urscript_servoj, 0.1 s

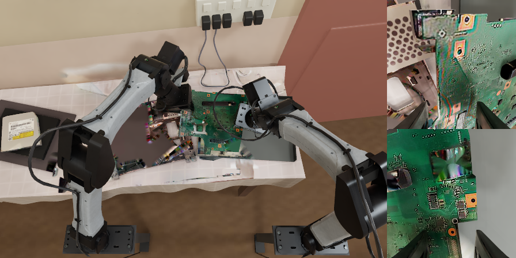R joints 26 99 66 -34 -4 41, 349 -123 79, 32 24 -92, -18 -94 -31, 40. L joints -27 122 106 -64 19 -26, 380 55 106, -1 -37 -93, -5 -93 37, 40. Camera 12 7 889, 36 3 -93, 0 -100 -3
servoj([0.4612, 1.7329, 1.1574, -0.5905, -0.0688, 0.7072]) # right
rq_move(151) # right
servoj([-0.4692, 2.1362, 1.8571, -1.1182, 0.3393, -0.4456]) # left
rq_move(151) # left

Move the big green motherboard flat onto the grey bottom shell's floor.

servoj([0.3762, 1.6243, 1.1080, -0.5000, -0.2180, 0.6094]) # right
rq_move(153) # right
servoj([-0.5608, 2.2473, 2.0319, -1.1289, 0.3938, -0.5000]) # left
rq_move(152) # left
